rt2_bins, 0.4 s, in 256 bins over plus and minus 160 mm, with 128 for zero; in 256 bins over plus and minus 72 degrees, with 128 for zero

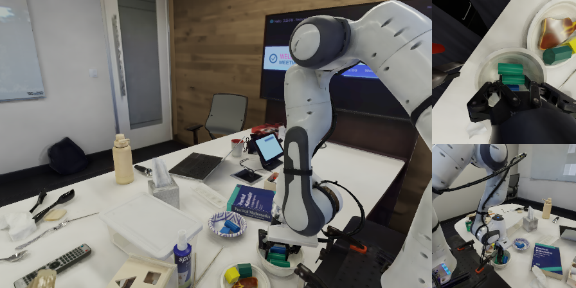R 343 -52 26, 5 3 -100, 81 59 5, 61. Camera 80 551 645, 63 -70 -34, -73 -68 3

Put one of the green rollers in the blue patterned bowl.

0 124 128 164 128 129 129 194
